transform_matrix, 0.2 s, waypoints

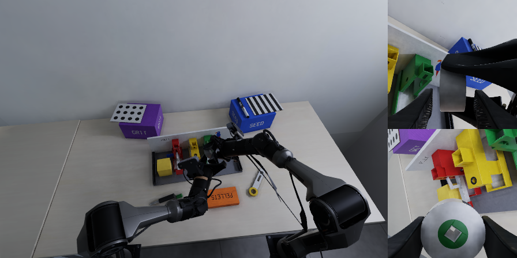R 334 -54 202, 33 71 -62, -18 -60 -78, 56. L 303 -43 207, 91 -32 -26, -9 -78 62, 43. Camera -77 17 874, 62 -1 -79, -6 -100 -3
right matrix: 0.928 -0.176 0.330 0.334 -0.367 -0.600 0.711 -0.054 0.073 -0.780 -0.621 0.202; gripper: 0.056
left matrix: 0.399 -0.094 0.912 0.303 0.538 -0.782 -0.316 -0.043 0.743 0.617 -0.261 0.207; gripper: 0.043

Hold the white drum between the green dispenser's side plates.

right gripper: 0.029
left matrix: 0.410 -0.096 0.907 0.307 0.528 -0.786 -0.322 -0.047 0.744 0.610 -0.271 0.201; gripper: 0.042
